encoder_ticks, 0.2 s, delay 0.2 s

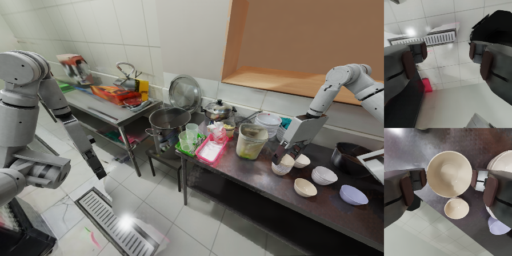R joints -23 52 -131 72 -120 114 4, 534 -518 111, 1 0 -100, 22 -97 0, 101. L joints -149 -73 112 -107 -69 148 -22, 443 440 151, -7 -3 -100, -66 -75 7, 102. Torso joints 265. Base. Camera 56 2 673, 81 -1 -59, -1 -100 1
1788,2637,560,2864,681,3349,2094,101,357,1221,3326,833,1263,3732,1803,102,265,0,0,2048

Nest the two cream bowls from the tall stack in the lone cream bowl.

1775,2633,560,2871,680,3340,2095,82,357,1221,3326,833,1263,3732,1803,102,265,0,0,2048
